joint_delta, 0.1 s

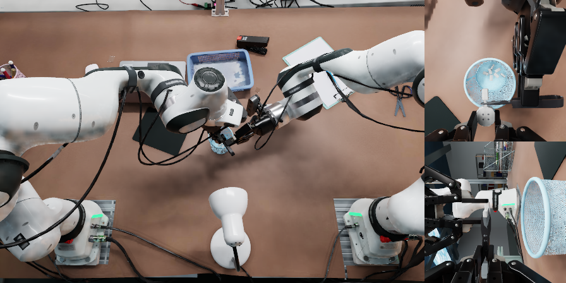R joints 4 38 32 -128 84 108 -71, 246 -13 157, -49 87 0, 0 0 -100, 14. L joints -47 10 -13 -124 3 134 -4, 277 43 166, 0 0 -100, -86 -52 0, 27. Camera -46 29 1028, 32 2 -95, -1 -100 -2

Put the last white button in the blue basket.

R500500498500498499500495 L498504502506501497499473
